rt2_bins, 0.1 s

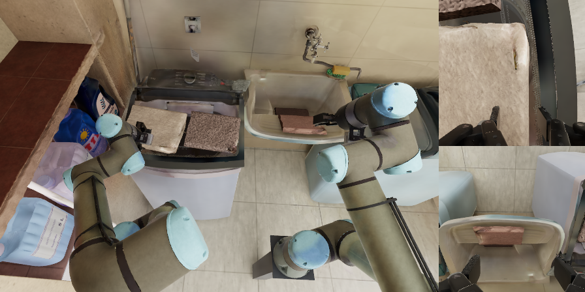R 367 -363 415, 46 1 -89, 1 100 1, 88. L 409 337 178, 39 -4 -92, -91 15 -39, 50. Camera -138 5 1059, 53 0 -85, 4 -100 2

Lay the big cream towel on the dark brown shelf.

0 128 128 128 128 128 128 0 130 128 124 128 133 128 111
